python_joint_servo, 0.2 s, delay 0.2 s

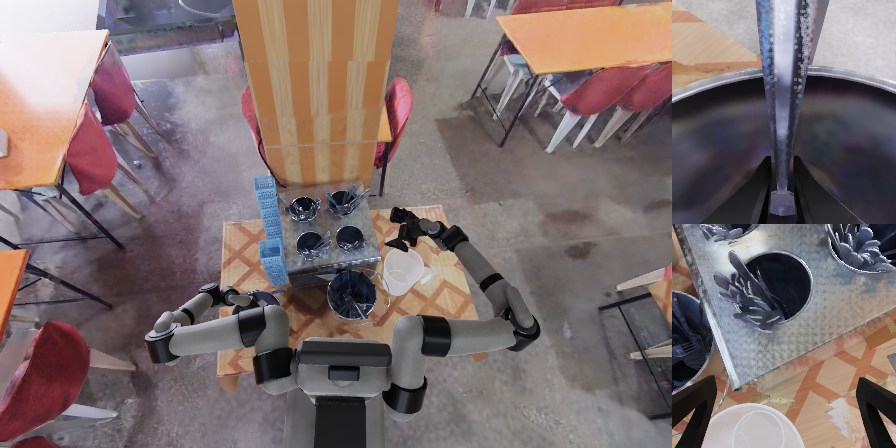R joints -45 75 -42 -115 41 17 -52, 464 -160 334, 20 69 -70, 97 -23 5, 89. L joints -4 90 -36 -109 2 -51 -70, 169 255 122, -51 -52 -69, -72 70 1, 14. Camera -121 23 1398, 50 0 -87, 4 -100 2
right.servo_j([-0.785, 1.306, -0.739, -2.007, 0.707, 0.305, -0.899])
right.gripper.move(0.089)
left.servo_j([-0.069, 1.566, -0.632, -1.908, 0.027, -0.882, -1.226])
left.gripper.move(0.014)

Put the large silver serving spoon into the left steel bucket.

right.gripper.move(0.090)
left.servo_j([-0.066, 1.563, -0.630, -1.906, 0.026, -0.883, -1.227])
left.gripper.move(0.026)
